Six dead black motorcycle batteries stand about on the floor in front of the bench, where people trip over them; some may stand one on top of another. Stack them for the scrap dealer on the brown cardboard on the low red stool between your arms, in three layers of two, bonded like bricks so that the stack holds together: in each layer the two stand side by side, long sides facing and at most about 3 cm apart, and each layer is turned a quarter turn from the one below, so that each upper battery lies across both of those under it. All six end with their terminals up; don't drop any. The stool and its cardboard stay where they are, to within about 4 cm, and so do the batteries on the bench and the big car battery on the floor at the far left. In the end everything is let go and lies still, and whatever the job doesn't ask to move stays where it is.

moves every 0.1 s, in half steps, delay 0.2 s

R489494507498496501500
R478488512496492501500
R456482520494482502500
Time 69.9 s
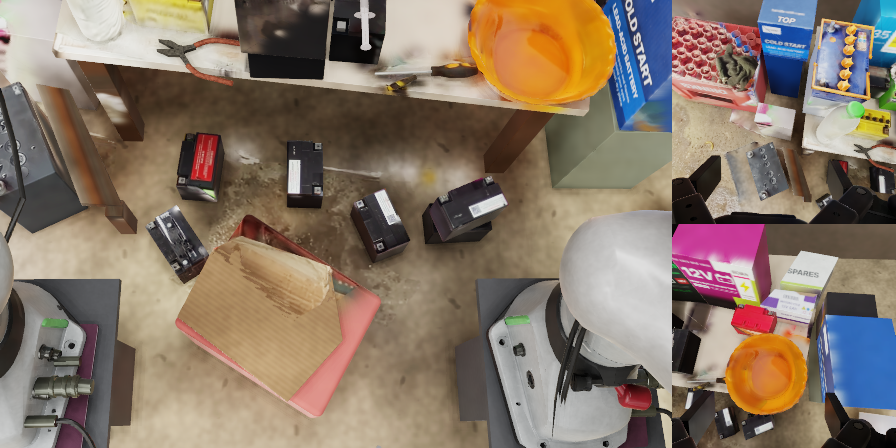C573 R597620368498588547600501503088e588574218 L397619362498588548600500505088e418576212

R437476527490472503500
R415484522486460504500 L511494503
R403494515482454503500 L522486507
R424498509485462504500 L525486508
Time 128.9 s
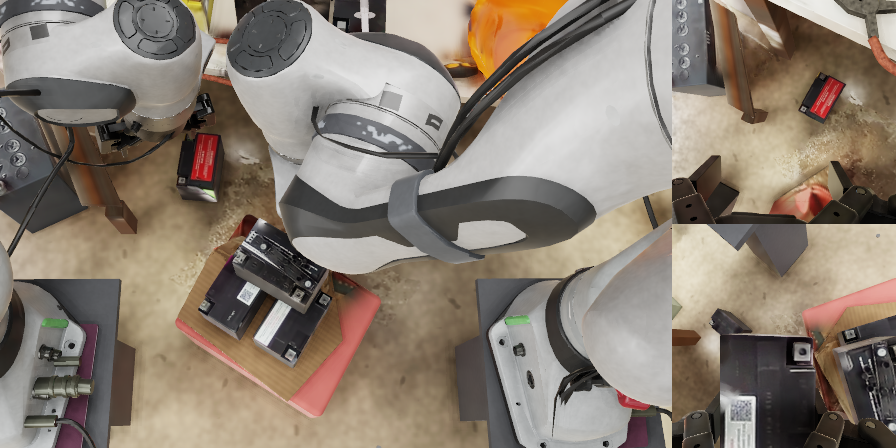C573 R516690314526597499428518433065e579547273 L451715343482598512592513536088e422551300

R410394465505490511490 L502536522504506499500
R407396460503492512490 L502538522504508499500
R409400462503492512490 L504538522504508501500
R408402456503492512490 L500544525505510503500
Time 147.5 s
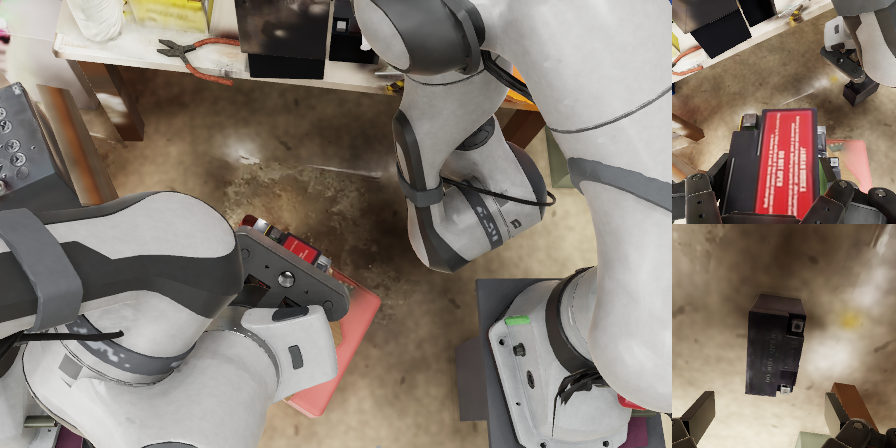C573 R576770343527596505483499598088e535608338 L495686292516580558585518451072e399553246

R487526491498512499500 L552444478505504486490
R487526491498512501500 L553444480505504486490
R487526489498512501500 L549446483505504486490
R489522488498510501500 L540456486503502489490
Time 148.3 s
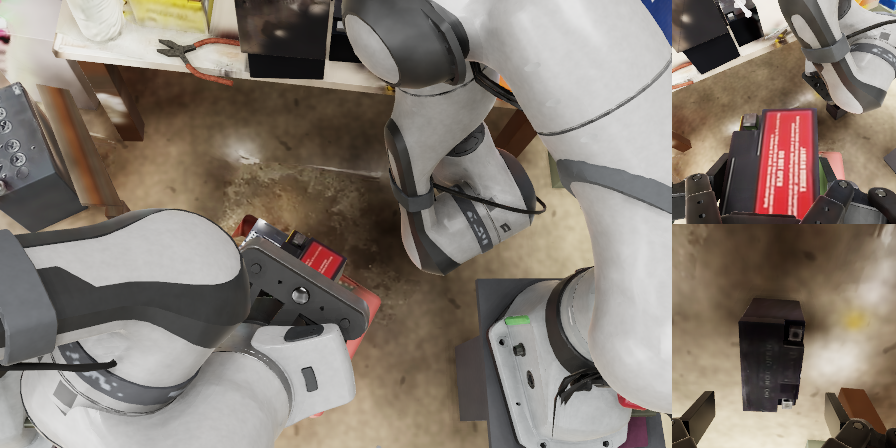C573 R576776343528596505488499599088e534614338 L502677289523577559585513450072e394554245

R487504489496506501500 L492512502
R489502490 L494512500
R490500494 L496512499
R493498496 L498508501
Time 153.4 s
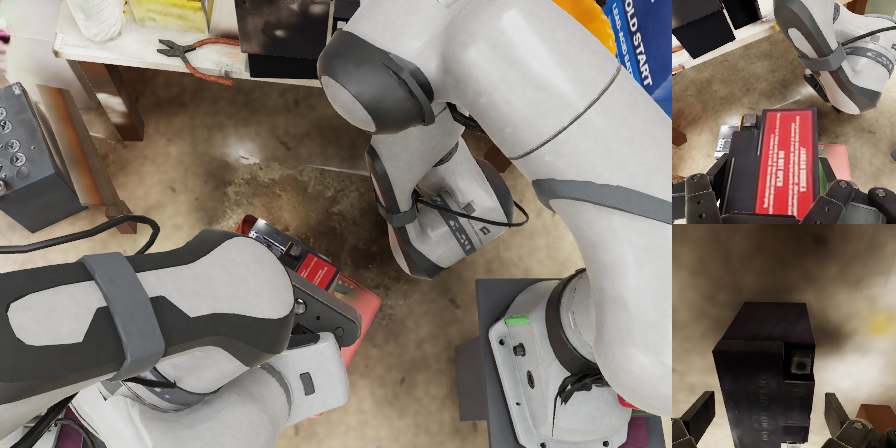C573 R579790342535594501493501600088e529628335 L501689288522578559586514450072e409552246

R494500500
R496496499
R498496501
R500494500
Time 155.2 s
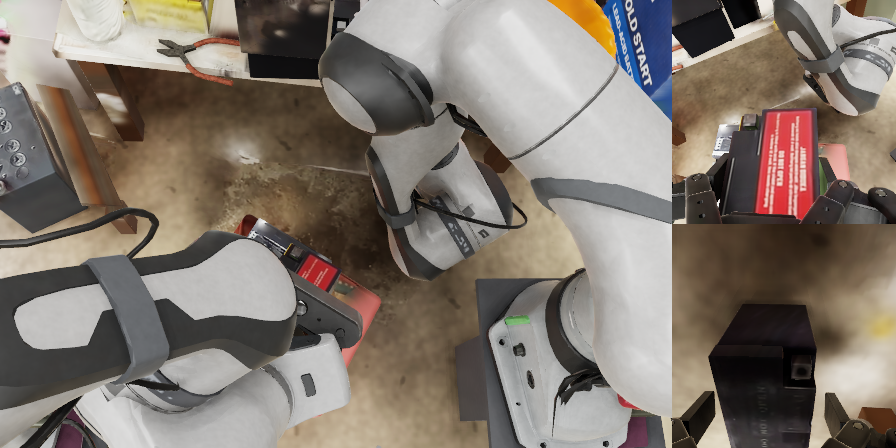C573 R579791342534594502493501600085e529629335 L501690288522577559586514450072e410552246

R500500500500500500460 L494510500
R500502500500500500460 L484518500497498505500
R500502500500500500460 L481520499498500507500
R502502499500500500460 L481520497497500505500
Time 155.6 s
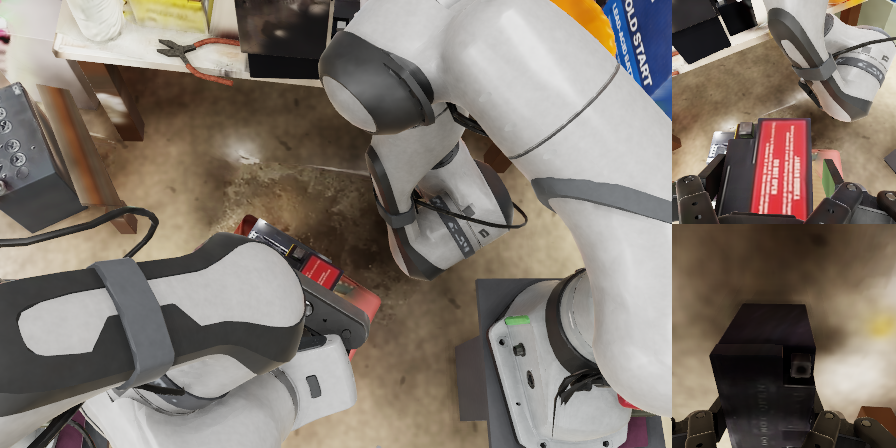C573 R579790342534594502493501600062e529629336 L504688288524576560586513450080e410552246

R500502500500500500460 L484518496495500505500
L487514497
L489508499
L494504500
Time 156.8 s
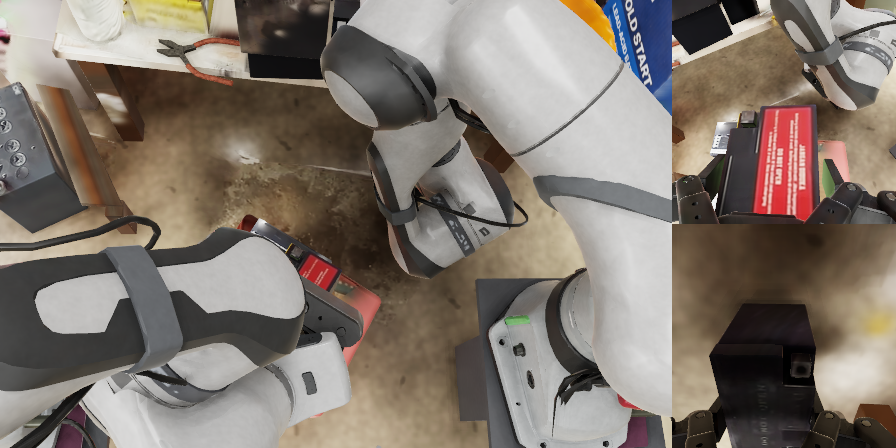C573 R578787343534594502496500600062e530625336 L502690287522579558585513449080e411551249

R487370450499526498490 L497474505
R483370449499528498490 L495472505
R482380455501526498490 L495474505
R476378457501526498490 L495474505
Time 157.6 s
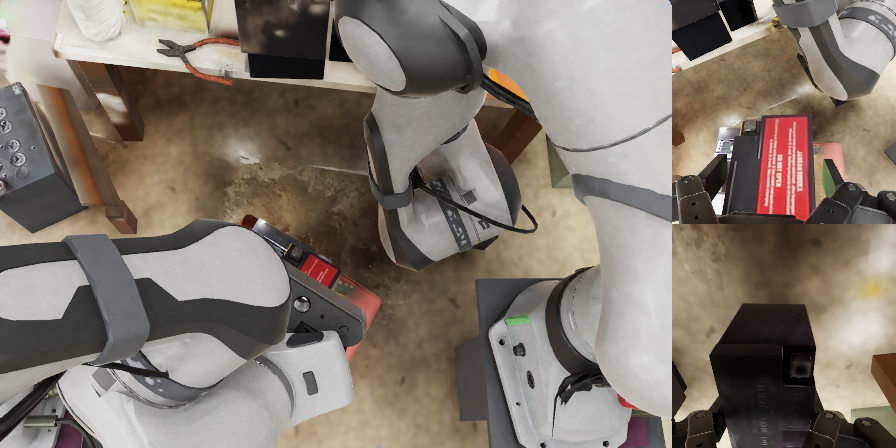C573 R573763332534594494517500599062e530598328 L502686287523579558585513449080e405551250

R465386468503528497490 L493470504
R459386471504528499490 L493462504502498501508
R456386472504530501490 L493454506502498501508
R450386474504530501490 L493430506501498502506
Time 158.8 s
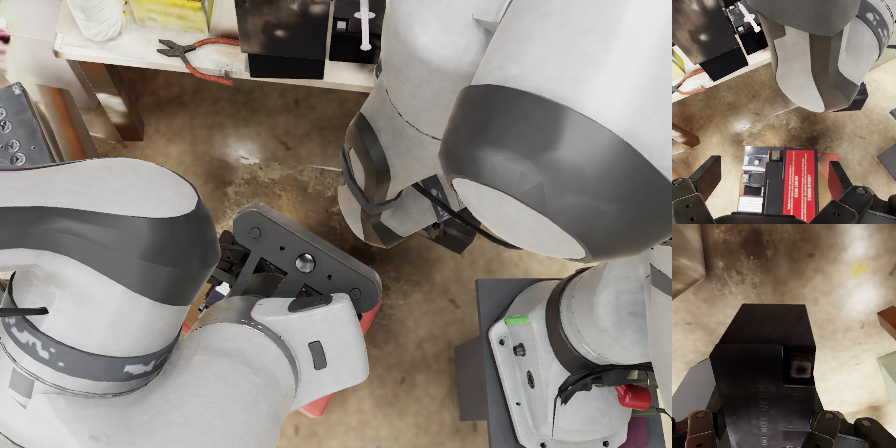C573 R557731325533593485548497588062e540563291 L501660290520581556586512450088e378557256

R411400482500536506490 L444352529483500506500
R400398481498538507490 L426360542481502507500
R394396482498540507490 L413372547479502507500
R399404487498538507490 L411400548481502505500
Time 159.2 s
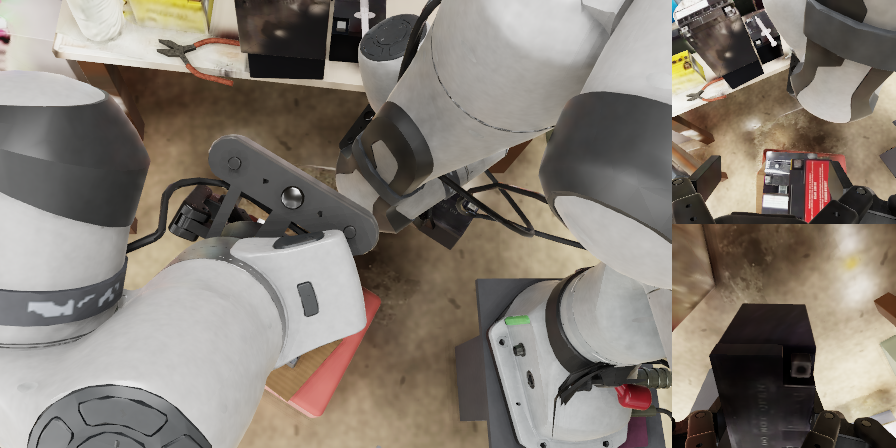C573 R550720325532593482559495580062e552556288 L495640296516584552587513452088e366564259

R403408492498536507490 L416424543481502505500
R408412497497536505490 L421440539483504505500
R428430502497528503490 L442460523486504504500
R428428508498526501490 L442464532486504504500
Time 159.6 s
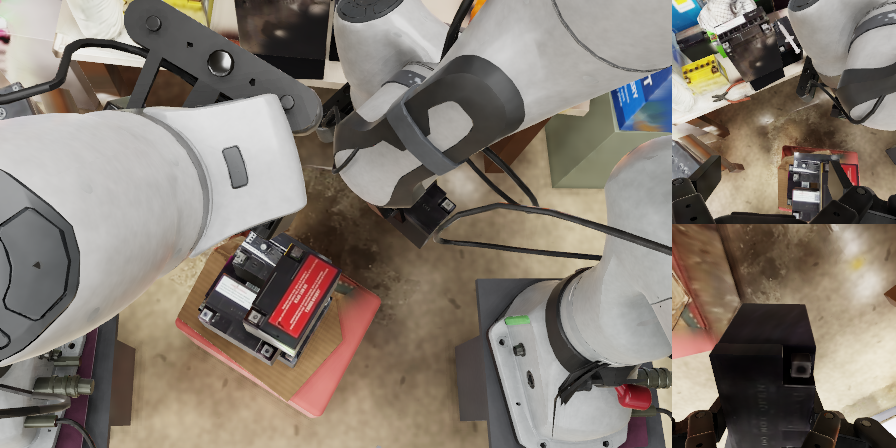C573 R539710322526594477571497570062e569550291 L483628305514588545587511452088e354573261

R425426513499528498490 L438468541489502505500
R418418517501530498490 L429466552487502505500
R428426519503526497490 L441468544491502504500
R422422518503526497490 L438472549493502504500e484532471
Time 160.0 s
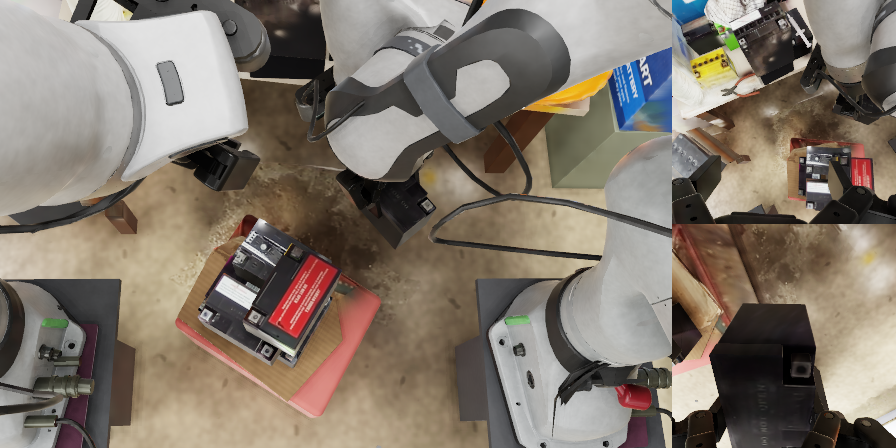C573 R531703321522594472579500561062e577549294 L475625311513591539587509451088e349579261

R420418517501528498490 L436476554493502504500e486530471
R413412516501532498490 L425478563493502506500
R425422515499528498490 L439480551493502506500
R421420514499530498490 L437484552493504504500
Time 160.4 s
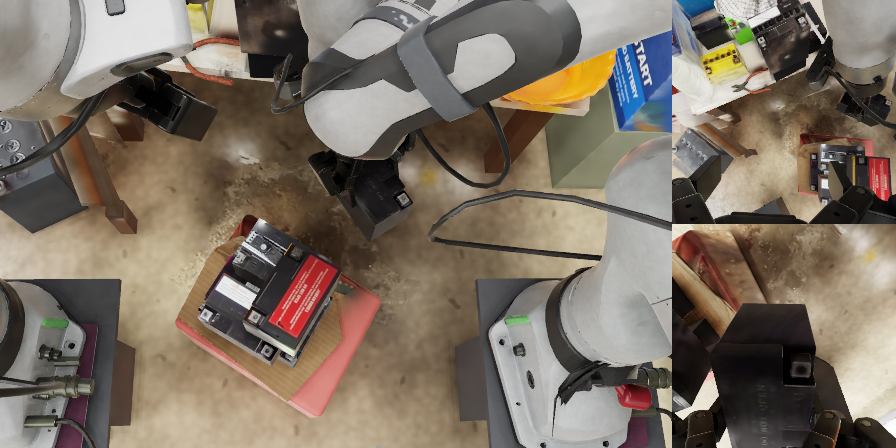C573 R522696322519594471585499552062e580549295 L467623319512593535587507451088e347583259

R416416511499532498490 L436490554493504504500
R408410512499536498490 L427494562491502504500
R422420510499530498490 L440494549493502504500
R420420509499530498490 L439498551493502504500
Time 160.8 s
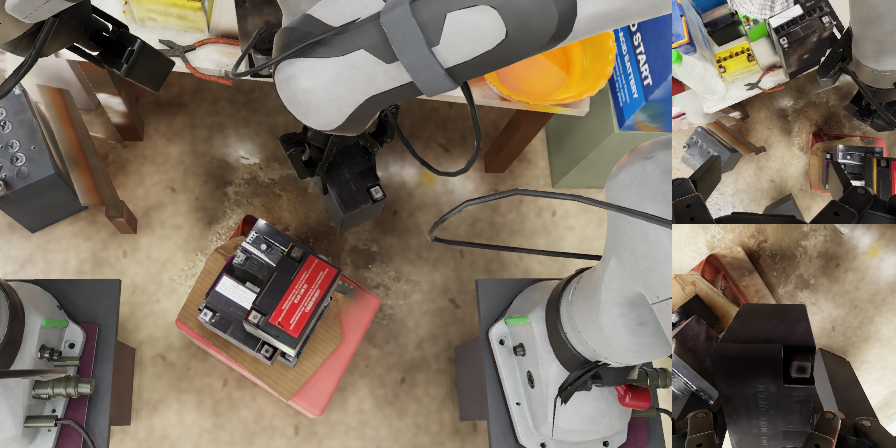C573 R513690323515594469591499541062e580549294 L458623327511594531587507451088e345585257

R419420507499534498490 L438502555493504504500
R410414505499538498490 L430508564491504504500
R423424506499530498490 L443504550491504504500
R422424502499530498490 L445512550491502504500e507494488
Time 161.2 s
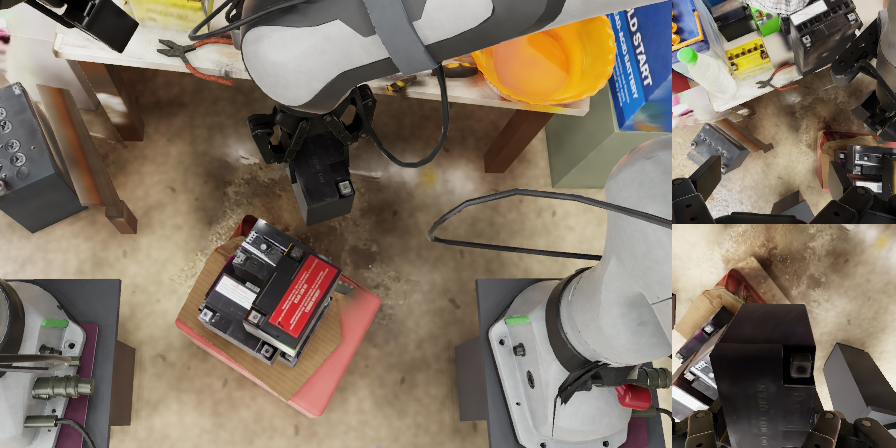C573 R504684322510594467596500528062e579548294 L451625335510596528587506451088e345587255

R421426498499534498490 L444518554491502504500
R416424495499538496490 L438526564489502505500
R429432496499530496490 L452520554491502504500
R428434492501530496490 L459526556491504504500
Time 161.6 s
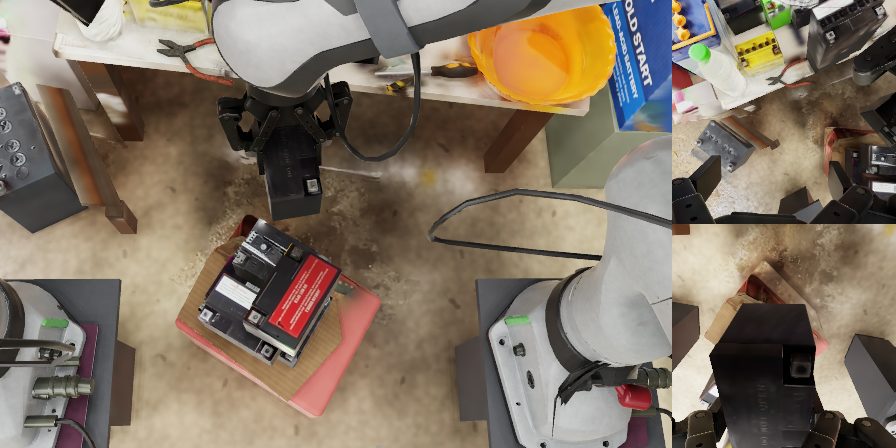C573 R496678321505594466599501515062e579548293 L443630342508597523587504451088e345587255

R427438488501532496490 L466534560491504504500
R421438481499536498490 L464546569491504504500
R432442487499530498490 L471534557493502504500
R433446480500532500490 L479542555493502504500e533448516
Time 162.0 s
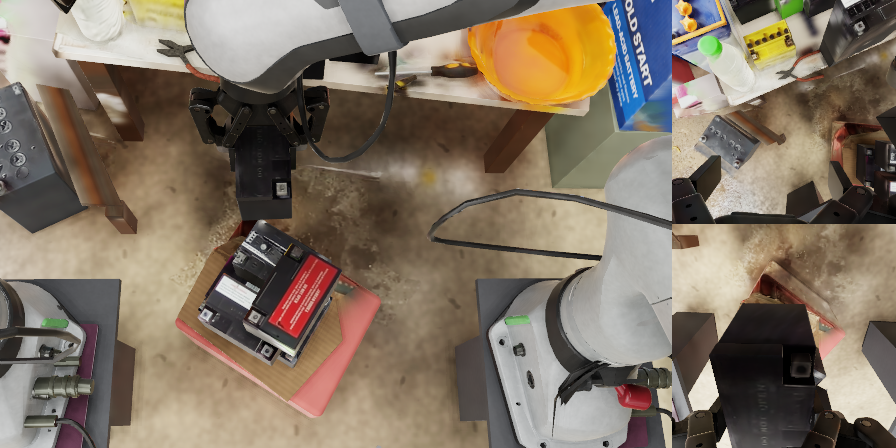C573 R489674319501594465600499502062e578548292 L437637349507598517587502450088e345586256

R432450476502534499490 L485550554493502506500
R425452468502538501490 L486564557491502506500
R435454472501532502490 L488552549491502506500
R441460464501532504490 L502558539491502506500
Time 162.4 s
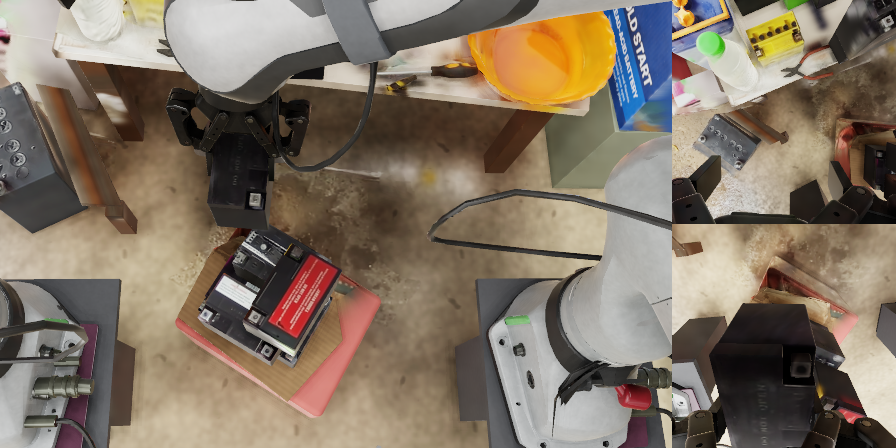C573 R483673315498594466599498489062e578548291 L435645355506599513587501450088e348581260

R447466456499534504490 L515562535491502506500
R447470446499538504490 L527572534491504504500
R454468450497532505490 L524556529493504504500
R460472448497530505490 L530554519495502505500
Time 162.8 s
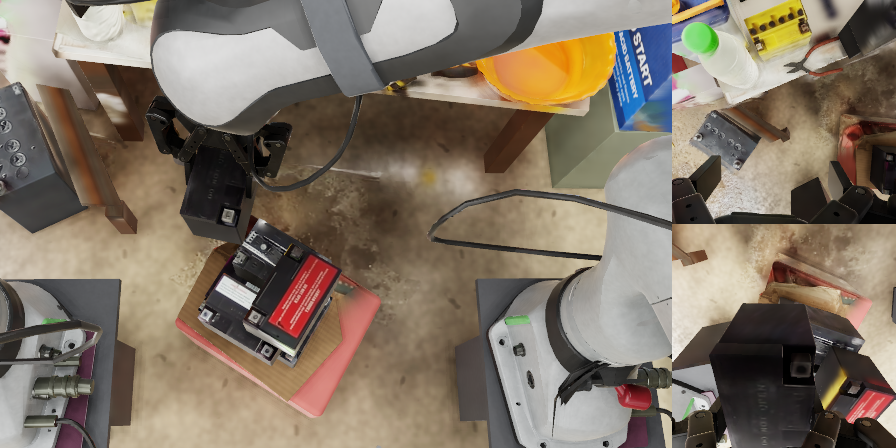C573 R479673311494595468597498475062e577548290 L436656358504600507587500450088e352574265

R465474451498530507490 L533544514495500505500
R467474453498530507490 L536540511
R469474452496528507490 L536538509497498503500
R470468456496524507490 L531532508e543464538
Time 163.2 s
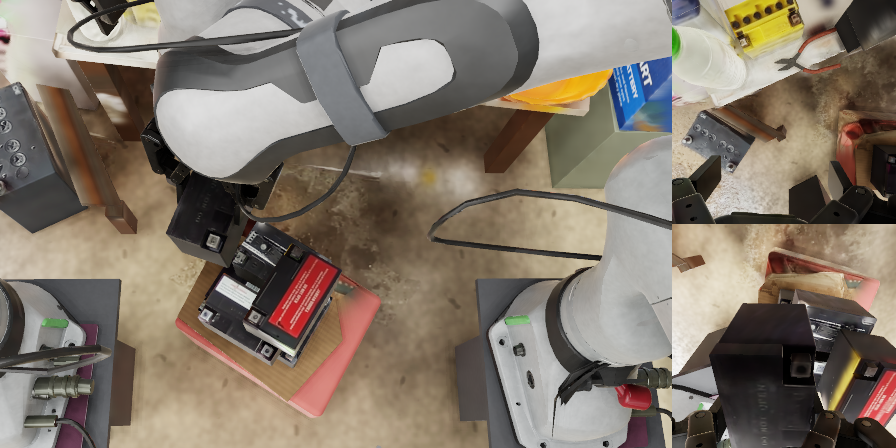C573 R477676305491595470593498464062e577548289 L440664358502600503586500449088e357568273

R468468465494520510490 L527526508499498502500e539470531
R468466473494518510490 L522518507
R469464477494516510490 L521514503498498501500
R470464479496516507490 L523510500
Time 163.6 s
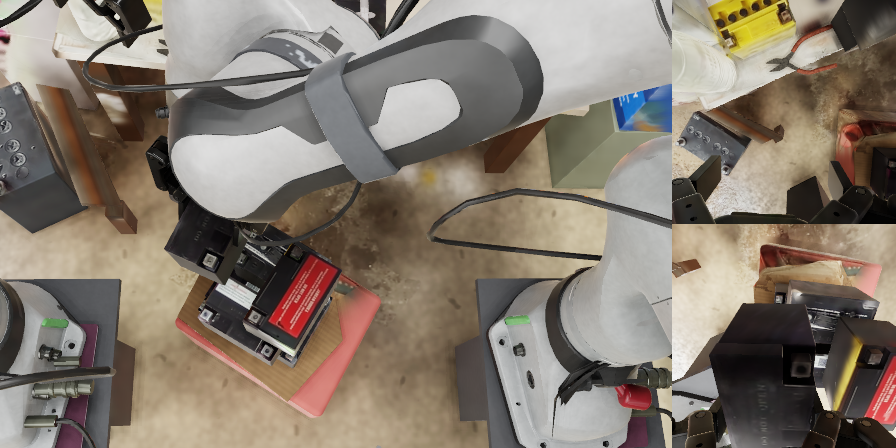C573 R477679301489595471591498458062e577548289 L444669358500600502586501448088e362564277

R467464478496514507490 L523510500495496497500
R465464478496514507490 L523510500495496497500
R465464478496514509490 L523508500495496497500
R466462480496512509490 L519502501497496497500
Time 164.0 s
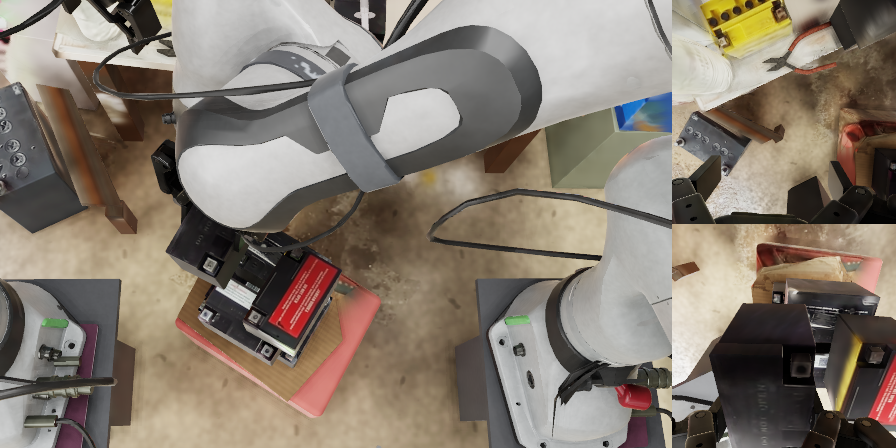C573 R477681301488595471589498454062e577548289 L446671358498600502585502448088e364562280

R466460482496510507490 L517498502497496497500
R466458482496508507490 L513494503497496495500
R465456484496508507490 L513492503497496495500
R465456484496508507490 L513492503497496495500
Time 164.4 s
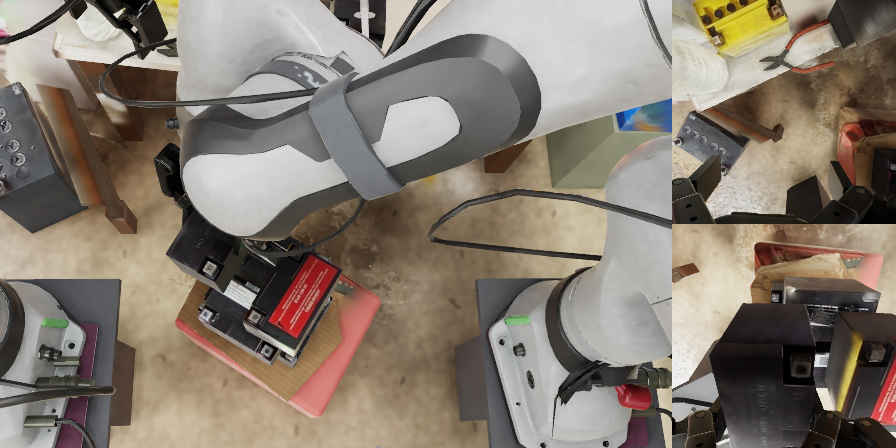C573 R478681300487595472588498452062e577548289 L447673358498600501585503448088e366562281

R465456484496508507490 L514492505497496495500
R467458486496506507490 L510492506
R473466491498504507490 L506494507
R485478498 L503496505
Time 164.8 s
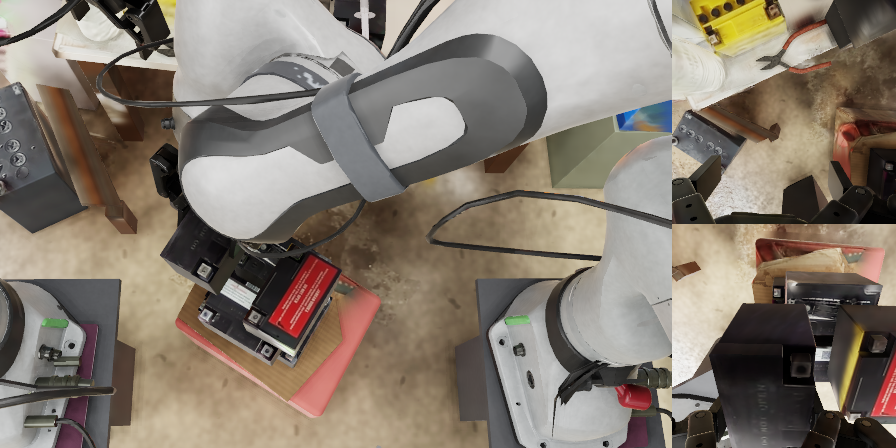C573 R475679299485595471587499450062e578548289 L448672357500600500586500449088e366562281

R497492503
R503504505
R505508505
R505508503
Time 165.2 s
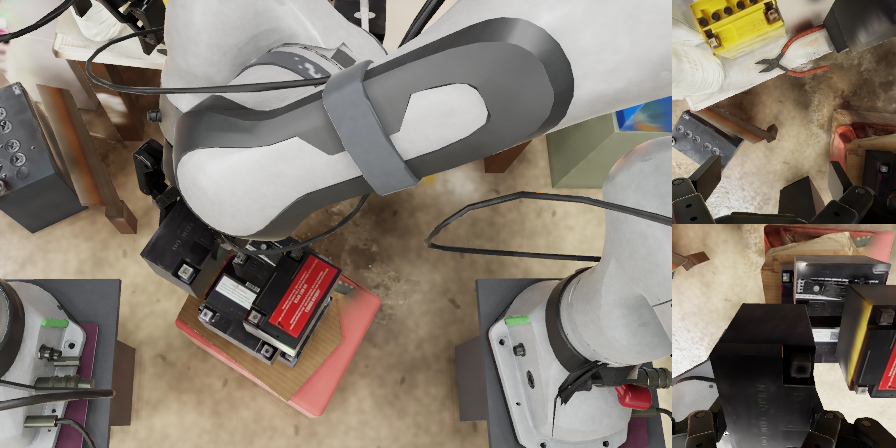C573 R472675298481594470586501449062e580548290 L448672358500600500586500450088e366561282

R504508501
R504508501
R504508501
R505506503
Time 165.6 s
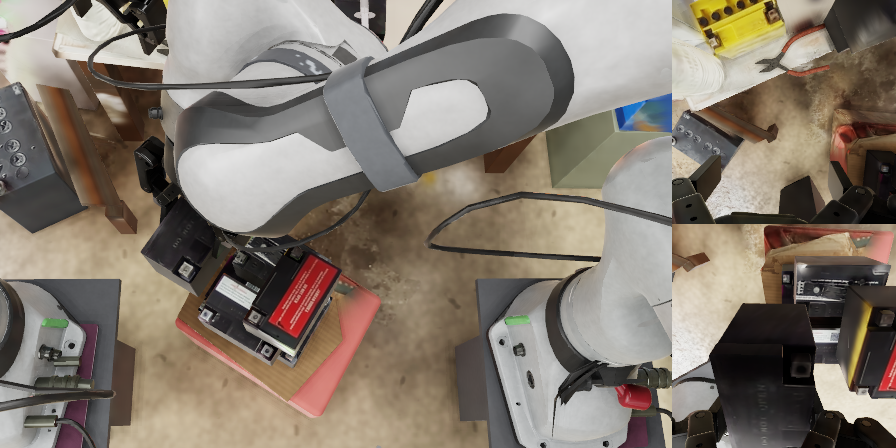C573 R473675298482594470586501449062e580548290 L448672358500600500586500450088e367561282

R502504501
hold
hold
hold
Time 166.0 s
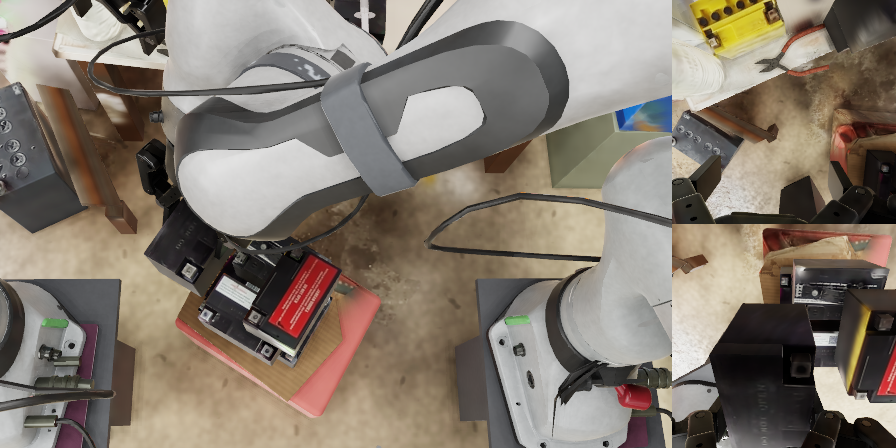C573 R473676298483594471586500449062e580548290 L448672358500600500586500449088e367561282

hold
R505504497
R513508495
R526512487
R537516482498502501490
R540520479
R542520479
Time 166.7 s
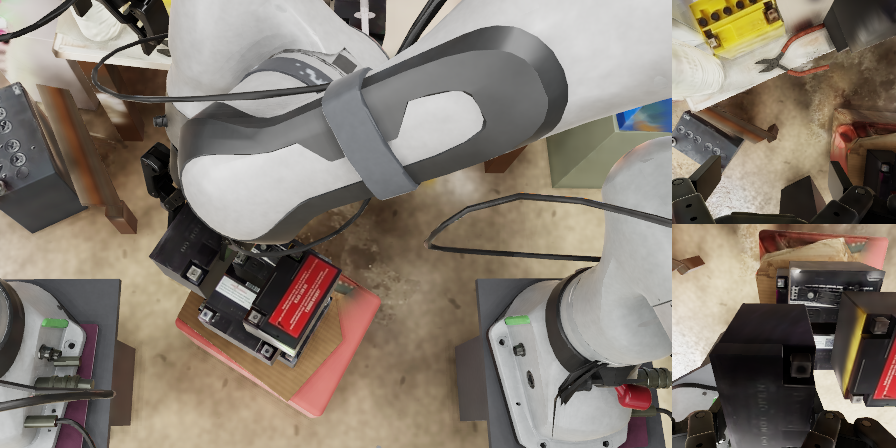C573 R475678297484594471587499450062e580548290 L448672358500600500586500449088e367561282

R533522483499504504490
R522526490499504504490
R511516495500504506490
R503518497500504506490
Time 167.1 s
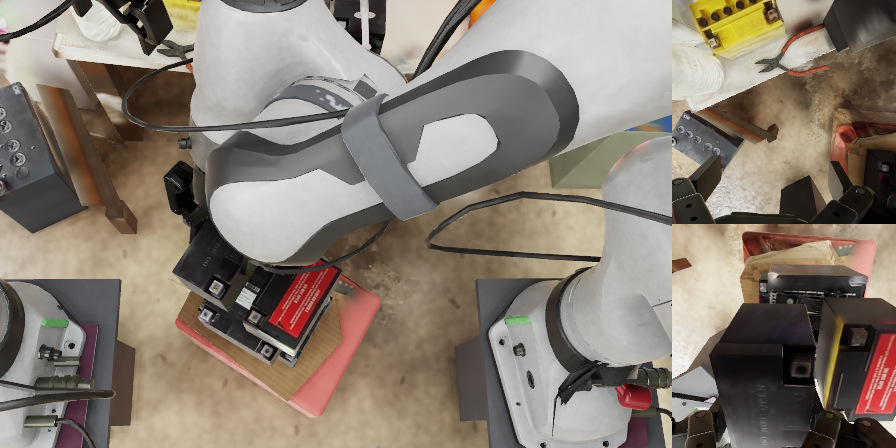C573 R481683295486595471587498450062e581548290 L448672358500600500586500449088e367561282

R498520499500502506490
R495522497500502506490
R496526499
R496528501
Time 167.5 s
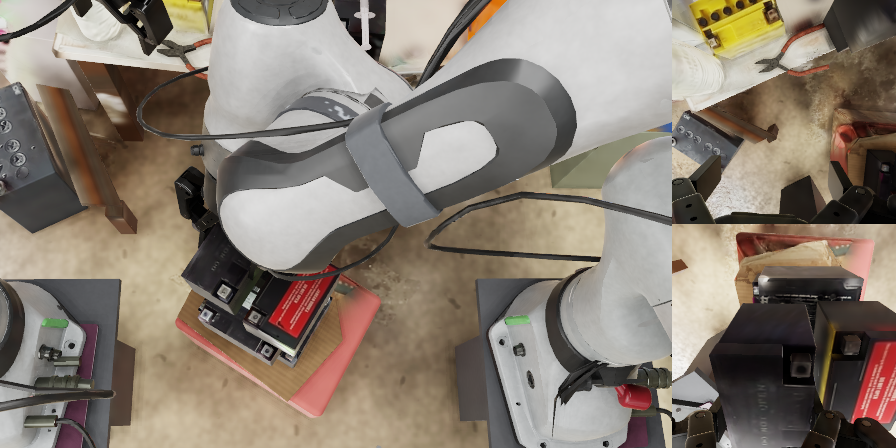C573 R482685294484594470586498449062e580548290 L448672358500600500586500449088e367561282

R497528503
R497522505
R498520507
R496518509
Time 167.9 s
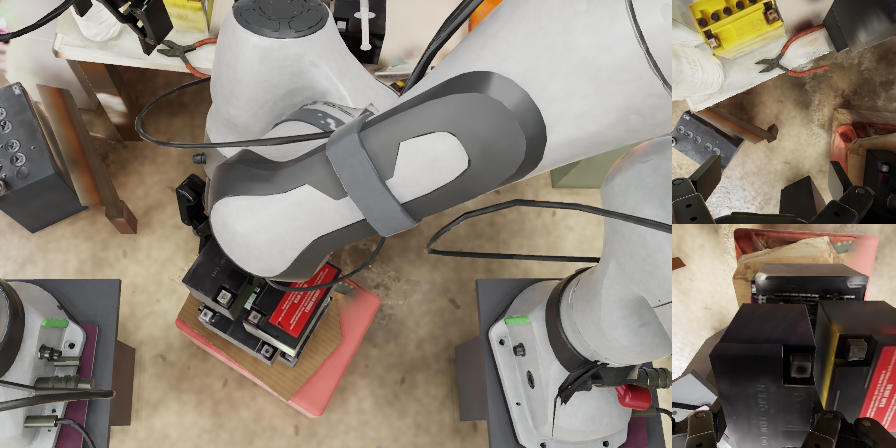C573 R482688293484594470586498449062e577548288 L448672358500600500586500449088e366561282

R496514509
R496510509
R494506510
R494504508
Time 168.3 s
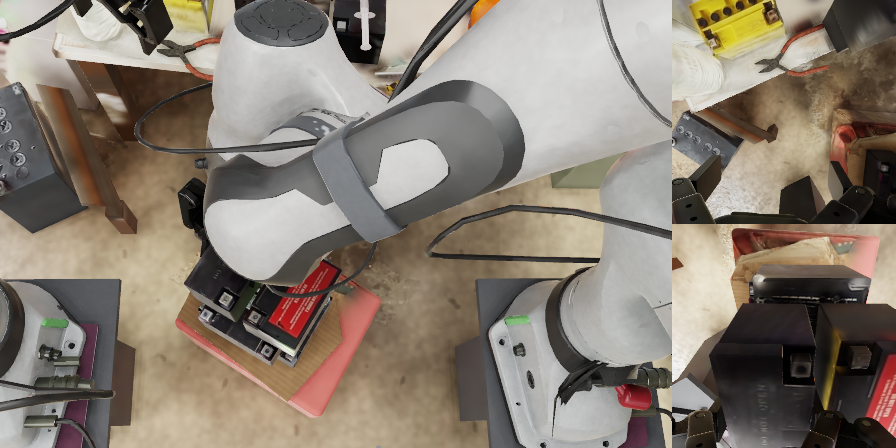C573 R482690293485594470586498449062e575548287 L448672358500600500586500449088e366561282

R494502508
R494502508
R496502507
R499504504
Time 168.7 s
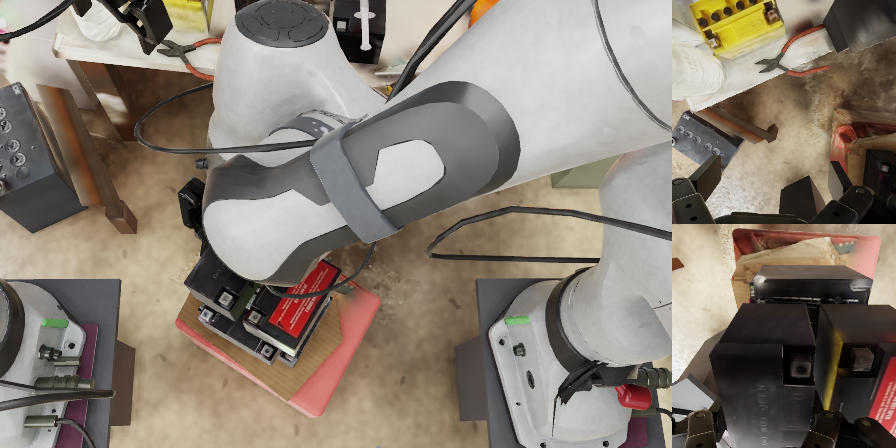C573 R481690294483594471586499449062e575548287 L448672358500600500586500449088e366561282

hold
hold
hold
hold
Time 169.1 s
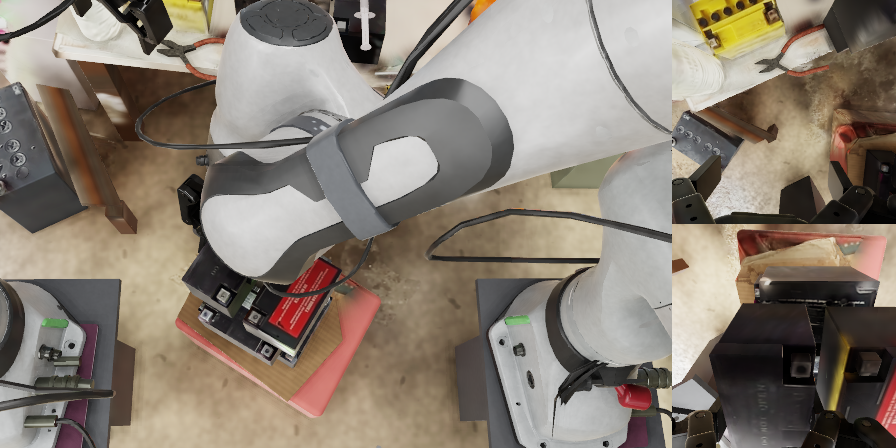C573 R481690294483594471586500448062e574548287 L448672358500600500586500449088e366561282

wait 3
R500502500
R500502500
R500504500
R500506500
R500508500
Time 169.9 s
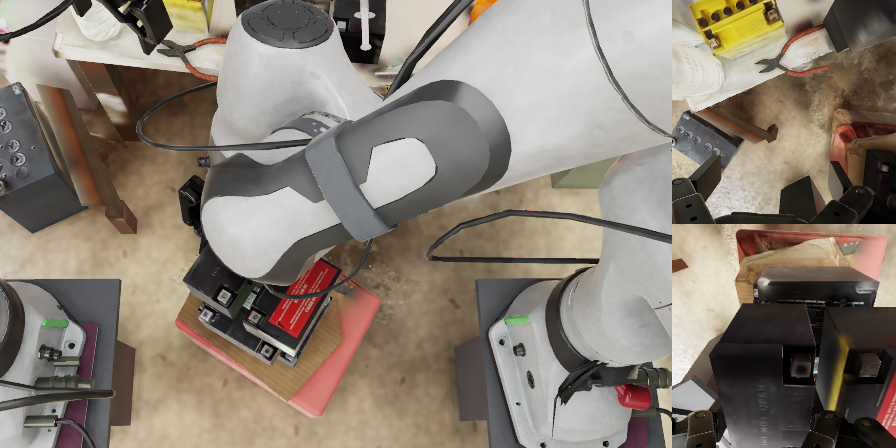C573 R481690294482594471586500448062e574548287 L448672358500600500586500449088e366561282

R501506502500500500514
R501504502500500500509
R501504502500500500509
R502506501
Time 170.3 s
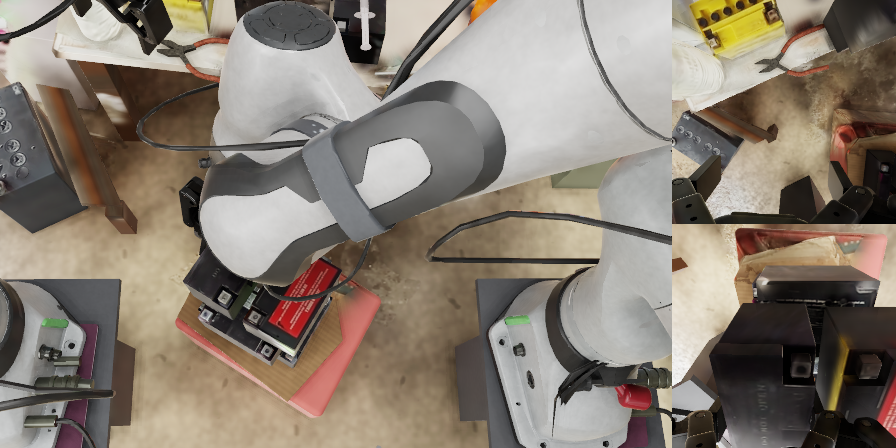C573 R481690294481594471585501448067e574548287 L448672358500600500586500449088e366561282

R513516501
R515520502502498493500
R515520502502498493500
R513518503502498493500
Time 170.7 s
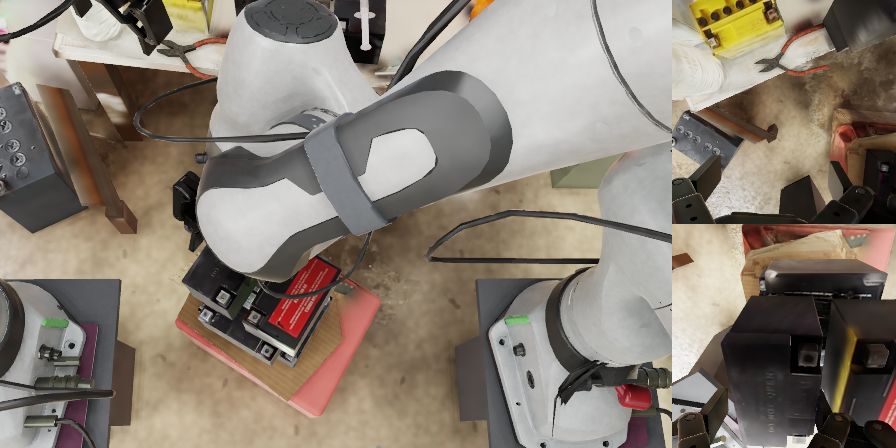C573 R479689294480593470585502448071e575548287 L448672358500600500586500449088e366561282

R512516505503498495500
R509512504
R504506501
R502498499
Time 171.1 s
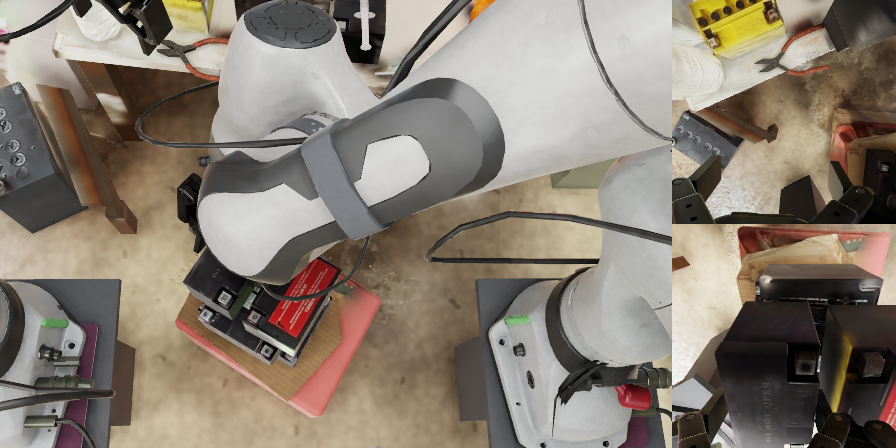C573 R481691294482594471586501448071e574548287 L448672358500600500586500449088e366561282

R500490500
R499478498
R498470499
R497456497
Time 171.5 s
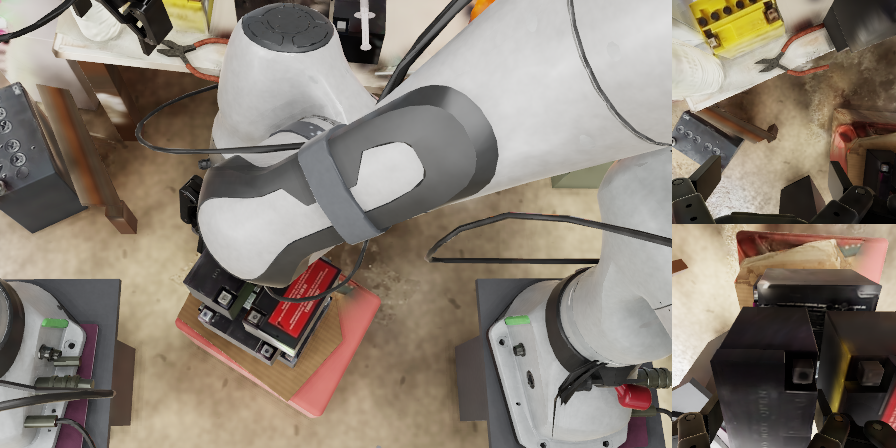C573 R481692295483594472587500450071e573548287 L448672358500600500586500449088e366561282

R497442497496504501500
R502430499494506500500
R507420504492506500500
R523400517492506502517
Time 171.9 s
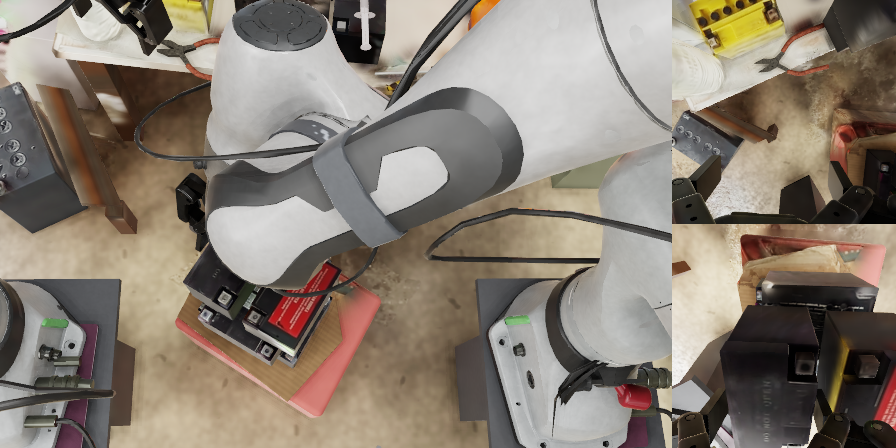C573 R481688295484595473587500451071e577548288 L448672358500600500586500449088e366561282

R541382529492506502517
R564374531495506503515
R580370529498506507506
R581390518500506506500
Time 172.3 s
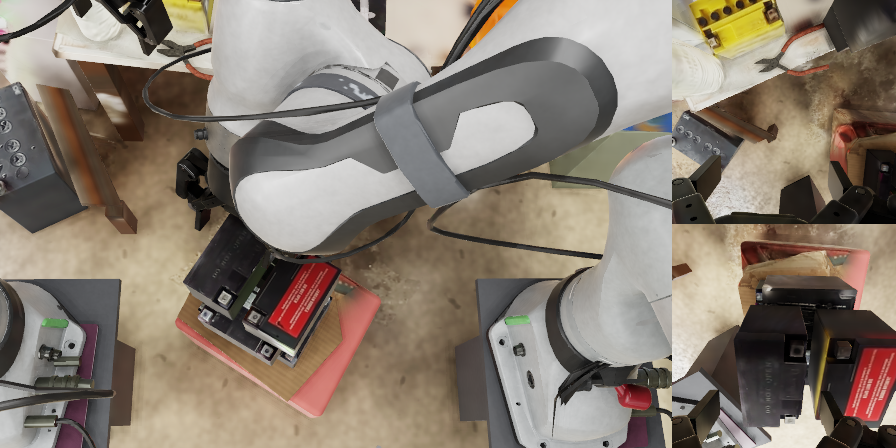C573 R485677299486595471587498451088e591548291 L448672358500600500586500449088e366561282

R578412507500506506500
R555444498499506504500
R536468495
R521484494
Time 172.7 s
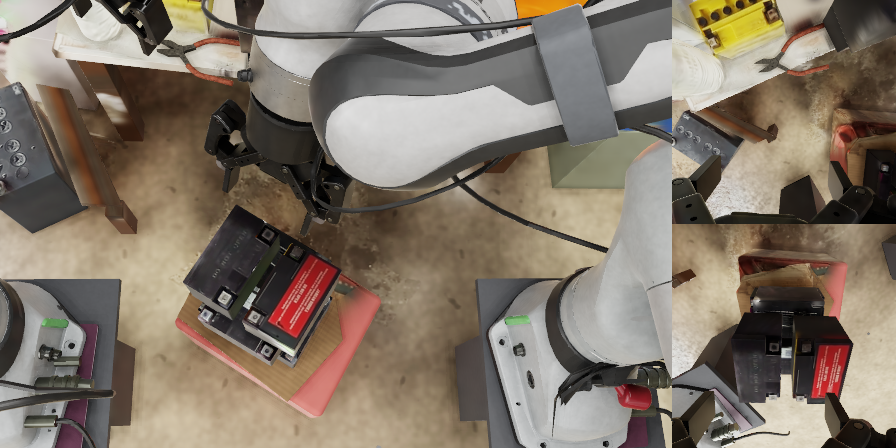C573 R494663302483594470587499450088e608551292 L448672358500600500586500449088e366561282

R514492496
R510494499
R509494504503504497500
R509492504
